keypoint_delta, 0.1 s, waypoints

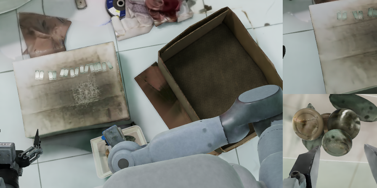R -52 1380 56, -5 99 10, 87 0 49, 45. L -331 1179 110, 0 56 83, 100 0 0, 101. Camera 1440, 0 98 17, 100 0 0

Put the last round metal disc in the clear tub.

R522462535503500501487499508 L500499500
